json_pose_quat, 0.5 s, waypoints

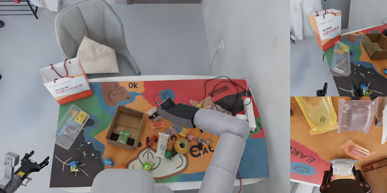R 496 -113 22, 26 22 -94, -63 78 1, 50. L 253 434 167, 74 -29 -60, -38 -92 -2, 70. Camera 47 -30 1237, 42 -2 -91, -4 -100 1
{"right": {"position": [0.496, -0.113, 0.022], "rotation": [0.160, -0.329, 0.928, 0.063], "gripper": 0.050}, "left": {"position": [0.253, 0.434, 0.167], "rotation": [0.077, 0.877, -0.181, 0.439], "gripper": 0.070}}

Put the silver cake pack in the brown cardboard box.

{"right": {"position": [0.488, -0.085, 0.134], "rotation": [0.162, -0.330, 0.928, 0.059], "gripper": 0.047}}
